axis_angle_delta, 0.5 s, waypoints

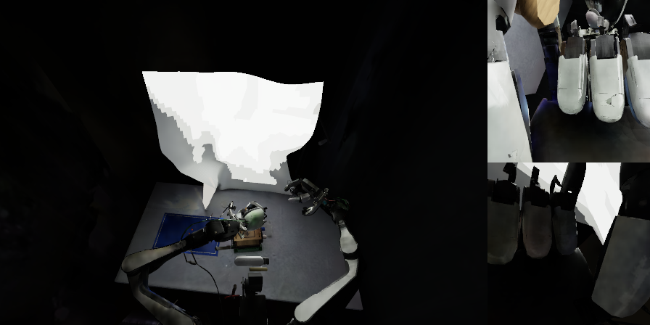R 529 -228 269, -21 91 35, -98 -22 1, 39, tips 43 105 70, 46 40 77, 26 76 6, 41 75 -7, 54 72 -21. L 431 -18 298, 35 3 -94, 10 -100 1, 18, tips 43 -93 68, 44 -48 68, 25 -71 7, 30 -78 -18, 50 -69 -22. Camera -42 23 1209, 64 -3 -77, -3 -100 1

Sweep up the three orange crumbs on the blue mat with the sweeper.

right position: 0.0 -0.1 0.0; gripper: 4.5; index: 0.0 0.0 0.0
left position: 0.3 3.0 3.2; rotation: 0.00 0.27 0.96 5.4; gripper: 0.0; thumb: 0.0 0.0 0.0; index: 0.0 0.0 0.0; ring: 0.0 0.0 0.0; little: 0.0 0.0 0.0
